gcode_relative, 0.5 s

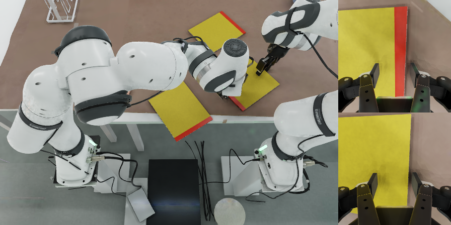R 331 -370 14, -14 18 -97, 59 -78 -23, 55. L 220 -223 14, 14 -16 -98, -59 78 -21, 55. Camera -319 8 926, 43 3 -90, 3 -100 -2

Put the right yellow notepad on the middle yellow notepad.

T1 G91 G1 X-6.6 Y8.4 Z0.2 A0.9 B0.5 C0.0 S55.4
T2 G91 G1 X7.5 Y-9.2 Z-5.0 A-1.0 B-0.6 C0.1 S54.6
